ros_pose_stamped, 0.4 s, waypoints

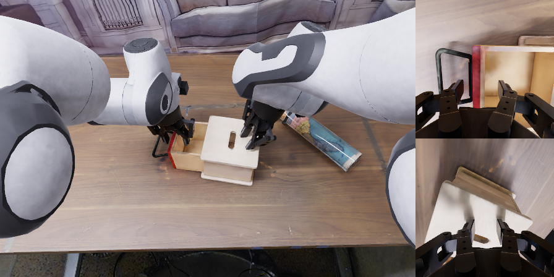R 538 -116 132, -9 30 -95, -96 -26 1, 33. L 580 82 76, -3 -13 -99, -22 -97 13, 50. Camera 88 8 792, 57 -2 -82, -3 -100 0
right_pose: {position: {x: 0.5382, y: -0.1159, z: 0.1323}, orientation: {x: -0.785, y: 0.600, z: 0.127, w: 0.093}}
right_gripper: {position: 0.0330}
left_pose: {position: {x: 0.5801, y: 0.0818, z: 0.0762}, orientation: {x: 0.992, y: -0.111, z: -0.007, w: 0.066}}
left_gripper: {position: 0.0499}

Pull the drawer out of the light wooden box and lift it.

right_pose: {position: {x: 0.5403, y: -0.1169, z: 0.1263}, orientation: {x: -0.785, y: 0.600, z: 0.124, w: 0.093}}
right_gripper: {position: 0.0333}
left_pose: {position: {x: 0.5818, y: 0.0813, z: 0.0758}, orientation: {x: 0.991, y: -0.113, z: -0.005, w: 0.067}}
left_gripper: {position: 0.0500}
